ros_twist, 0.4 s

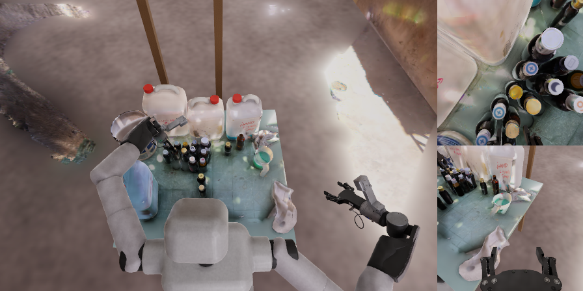R 264 -522 300, 70 42 -58, 51 -86 -2, 70. L 576 213 119, 12 -19 -98, -82 -58 1, 40. Camera -81 -38 1298, 49 0 -87, -1 -100 -1

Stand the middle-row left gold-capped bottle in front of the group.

right_twist: {linear: {x: 0.000, y: 0.000, z: 0.000}, angular: {x: 0.00, y: 0.00, z: 0.00}}
right_gripper: {position: 0.070}
left_twist: {linear: {x: 0.000, y: 0.001, z: -0.029}, angular: {x: 0.00, y: 0.00, z: 0.00}}
left_gripper: {position: 0.041}
